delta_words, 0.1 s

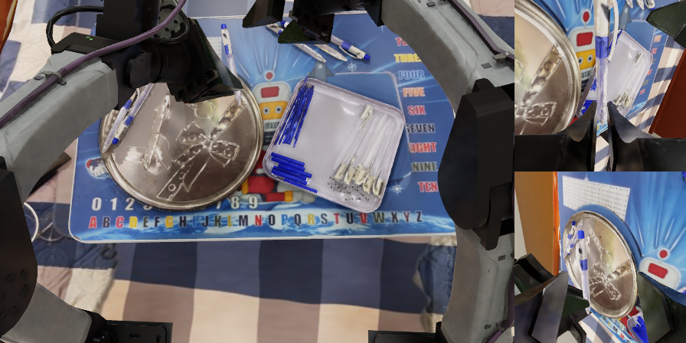R 8 601 419, -72 62 31, 68 72 11, 73. L -49 621 332, 59 71 39, 72 -68 13, 10. Camera 733, -1 95 30, 100 2 0

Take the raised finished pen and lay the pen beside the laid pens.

R left 2 up 7 near 3 ccw 1 tipleft 2 open 1 L right 27 up 9 away 7 tipaway 1 ccw 1 tipright 6 close 10
